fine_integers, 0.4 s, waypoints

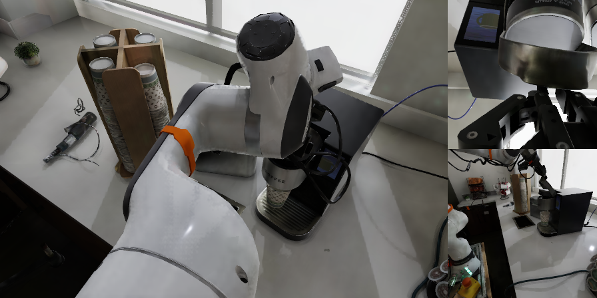R 657 45 432, 60 -11 -80, 17 98 -1, 17. Camera 139 -6 866, 61 27 -75, 41 -91 0
65722,4545,43209,2144,24826,-844,1712

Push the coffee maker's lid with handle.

62866,5334,40861,1735,24718,-682,1788
